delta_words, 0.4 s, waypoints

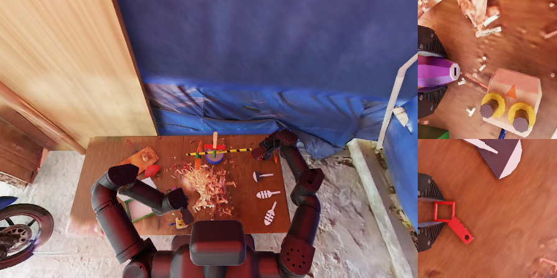R 316 1255 506, 0 100 0, -57 0 82, 32. L -181 1250 231, -11 97 23, -91 -1 -41, 44. Camera 1268, -1 90 44, 100 1 0

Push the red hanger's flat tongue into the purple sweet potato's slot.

R up 25 near 5 tipnear 1 close 31 L up 25 tipaway 0 close 44
